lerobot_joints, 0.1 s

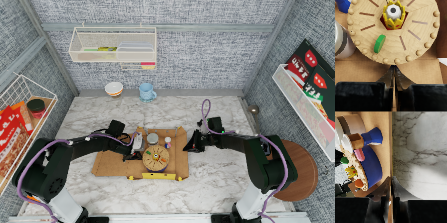R joints 9 103 50 -5 -41 31, 325 -126 46, 30 70 -65, -4 -67 -74, 3. L joints -19 100 51 -22 51 65, 276 98 44, -4 -81 -59, -100 5 1, 0. Camera -76 -17 806, 65 -2 -76, -2 -100 1
{"right_j1.pos": 9.5, "right_j2.pos": 102.6, "right_j3.pos": 49.6, "right_j4.pos": -5.0, "right_j5.pos": -40.7, "right_j6.pos": 31.5, "right_grip.pos": 4, "left_j1.pos": -18.7, "left_j2.pos": 100.3, "left_j3.pos": 50.9, "left_j4.pos": -21.6, "left_j5.pos": 51.3, "left_j6.pos": 64.8, "left_grip.pos": 0}

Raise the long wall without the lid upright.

{"right_j1.pos": 15.5, "right_j2.pos": 100.7, "right_j3.pos": 56.7, "right_j4.pos": -17.5, "right_j5.pos": -27.8, "right_j6.pos": 31.3, "right_grip.pos": 0, "left_j1.pos": -19.9, "left_j2.pos": 100.1, "left_j3.pos": 51.1, "left_j4.pos": -20.1, "left_j5.pos": 50.8, "left_j6.pos": 62.7, "left_grip.pos": 0}
